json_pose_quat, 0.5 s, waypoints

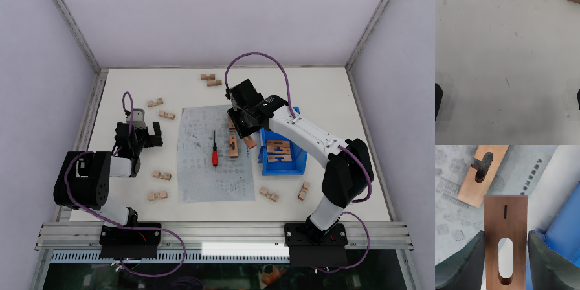R 319 -72 148, 46 22 -86, 49 -87 3, 28. L 379 286 47, 92 -6 -38, -5 -100 4, 87. Camera -173 1 948, 48 2 -88, 1 -100 -2
{"right": {"position": [0.319, -0.072, 0.148], "rotation": [0.051, -0.932, -0.247, -0.260], "gripper": 0.028}, "left": {"position": [0.379, 0.286, 0.047], "rotation": [0.030, 0.831, -0.010, 0.555], "gripper": 0.087}}

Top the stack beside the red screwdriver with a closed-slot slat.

{"right": {"position": [0.348, -0.041, 0.067], "rotation": [0.012, -0.946, -0.016, -0.324], "gripper": 0.000}, "left": {"rotation": [0.031, 0.831, -0.010, 0.555]}}
